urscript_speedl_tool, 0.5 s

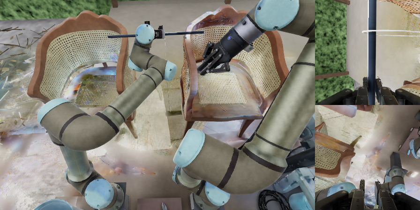R 161 448 470, -54 84 -1, 30 18 -94, 20. L -63 553 876, -1 54 84, 3 84 -54, 15. Camera 1409, -2 82 57, 100 2 0

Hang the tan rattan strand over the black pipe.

speedl(in_tool([0.000, 0.000, 0.000, 0.00, 0.00, 0.00]), a=5) # right
rq_move(196) # right
speedl(in_tool([0.000, -0.070, 0.261, 0.32, -0.02, 0.01]), a=5) # left
rq_move(255) # left
